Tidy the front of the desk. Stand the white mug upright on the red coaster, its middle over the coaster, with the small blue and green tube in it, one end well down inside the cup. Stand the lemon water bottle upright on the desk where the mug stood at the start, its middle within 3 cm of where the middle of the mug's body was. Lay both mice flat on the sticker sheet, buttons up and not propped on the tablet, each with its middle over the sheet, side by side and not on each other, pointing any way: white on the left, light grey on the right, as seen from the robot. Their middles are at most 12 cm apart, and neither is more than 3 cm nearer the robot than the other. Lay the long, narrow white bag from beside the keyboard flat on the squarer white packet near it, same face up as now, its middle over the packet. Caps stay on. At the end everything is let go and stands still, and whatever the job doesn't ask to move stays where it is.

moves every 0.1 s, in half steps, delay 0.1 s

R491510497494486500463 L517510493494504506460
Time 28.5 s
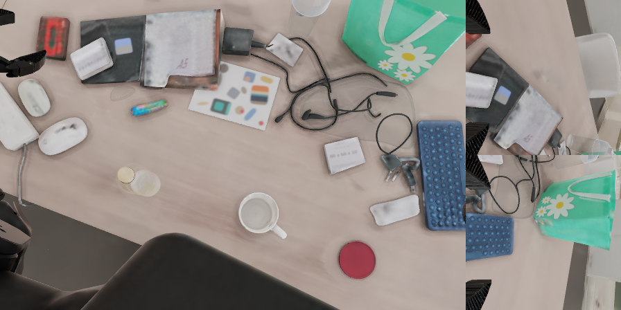C580 R631688266499556583600499502106e569640157 L397689348561557555566501425105e408645243

R484522495485472499463 L531520486488506514460
R486526494482468495468 L552528479485510519460
R482526495482468495483 L560532477481512521460
R481526493482468495500 L564532475482514523477e495500478
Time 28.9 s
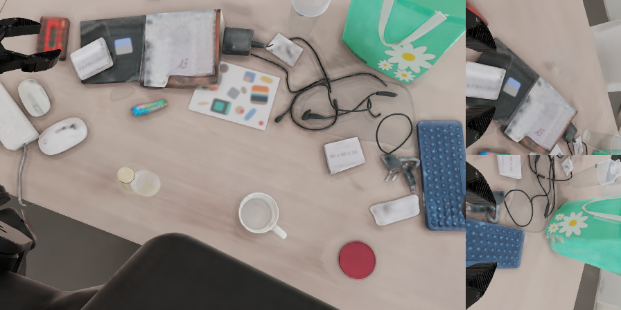C580 R627692265484564575598499521071e577637157 L403694345556569546563501422065e410646241

R481526493484466495500 L564530475483514524487e491498480
R482526495483466493500 L560534472481514527495
R483528493483468493500 L562532476483514524500
R482524495485468492500 L563532474485514524500
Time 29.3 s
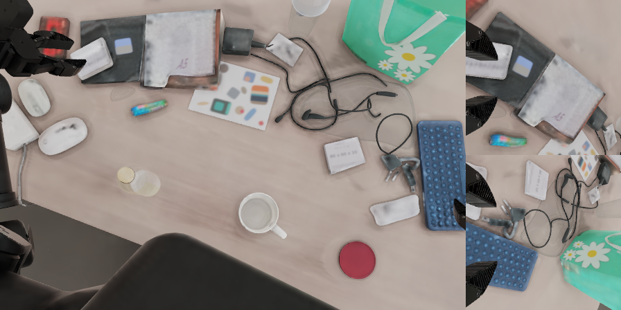C580 R623698264471573561590499544069e588632160 L415700341545583532556501417047e410647238

R481526493484468490500 L561532474485514524500
R482526495486466490500 L564532475485514524500e496496514
R481526493486466490500 L564530477485514526500e497496522
R483526493486468488500 L562530478486516528500
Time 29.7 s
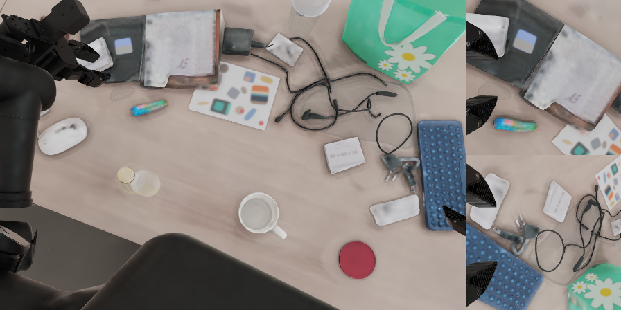C580 R619703262463581545577499564069e595628165 L426707335531593518549501413047e411647240

R482524495488466487500 L566530477487516525500
R482524495489466487500 L564530477487514525500
R483524493489468485500 L564532475486514528500
R481526493489468485500 L564532477488514527500
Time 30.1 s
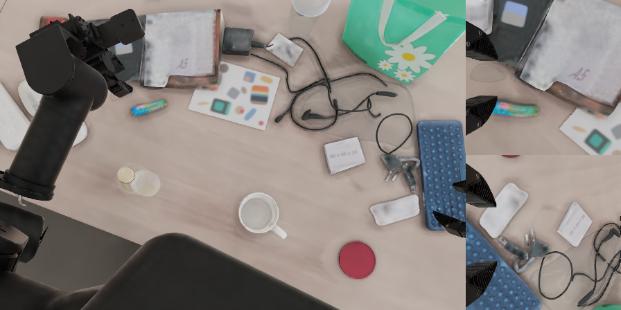C580 R616708261463588528559499581069e601625170 L437714330512599506540501408047e414647247

R480524496491466486500 L564532477490514526500e534498546
R482524495491466486500 L558530477491512524500e533496544
R483524493491468484500 L547524483490512522500
R482524495493468483500 L539518485493508517500
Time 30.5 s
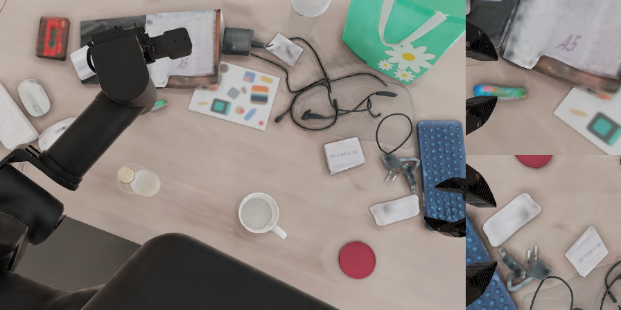C580 R612714259468594513538500592069e603625175 L448720326494600498532501405047e421647255

R480522496495466485500 L532514490496506514500
R480522496497466484500 L524512490497504509500
R482522495496466482500 L520510491496504508500
R479524494499466484500 L511504496e500492519
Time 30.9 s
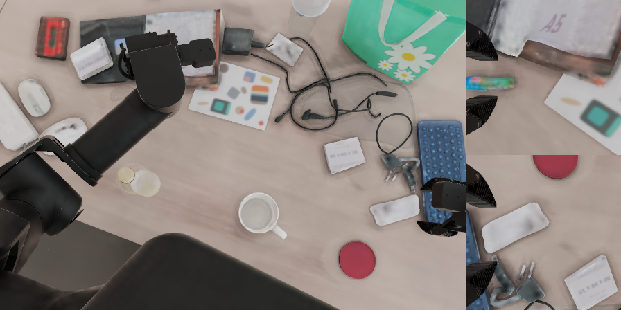C580 R609719258478598503515500599069e604625178 L454723324484599496528500404047e428647259

R478522497499466484500 L506502498e489490518
R481522493499470484500 L496498506
R482516497500474487500
R484514497501480491500
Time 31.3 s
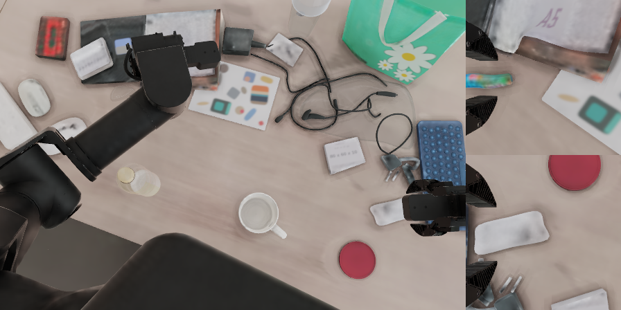C580 R605724256491600499490500599069e604625179 L455723323483598495528500404047e428646261

R492506501501488496500
R493506498501490496500
R496508499502488493500 Le487492512
R491510497500486494500 Le486490515
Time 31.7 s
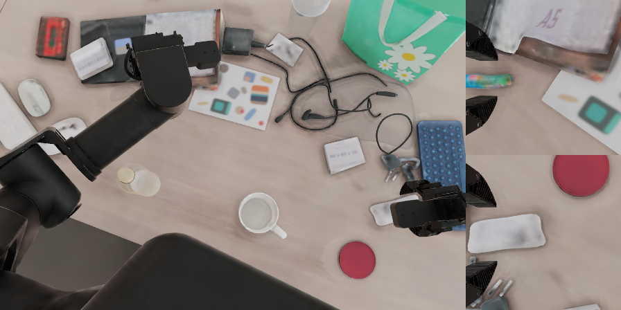C580 R604725257495600500483500598069e604626180 L455723323483598495528499404047e427646261

R492510494500486494500 L499498503
R491508499502486493500
R493506498501492496500
R495502497
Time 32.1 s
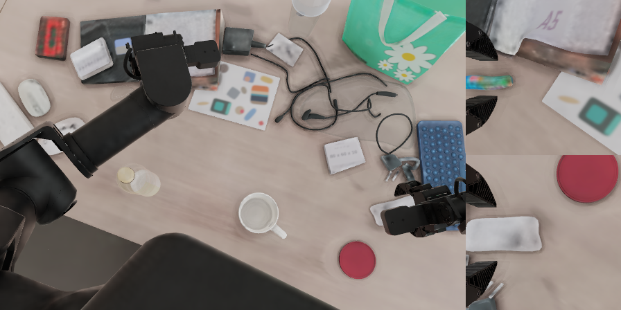C580 R602727256500600500474500596069e604626180 L455723324483598495528500404047e426645263

hold
hold
hold
hold
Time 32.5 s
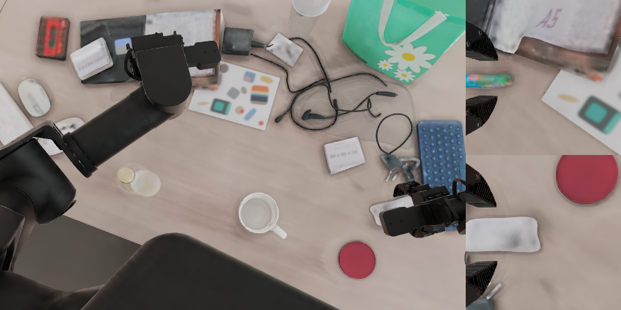C580 R602727256500600500473500596069e603626179 L455723323483598495528500404047e426645263

hold
R486510496 L506512494
R475516493 L508522487502502499500
R473514494 L509520482
R484514497 L506520487
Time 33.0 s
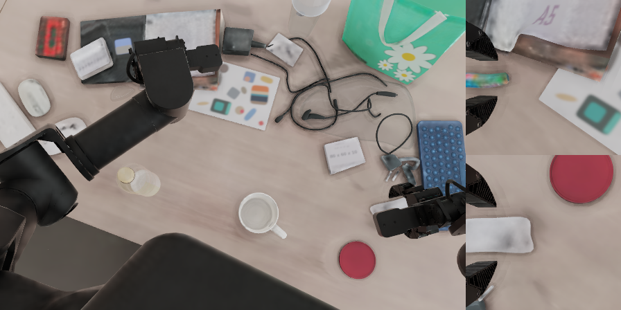C580 R599729255501600500473500596069e602627179 L455725322483598496527501404047e427646262

R491516499 L505520496
R492518496 L502520493
R495514497 L502516493e499498504
R496512499 L502514493e497498505
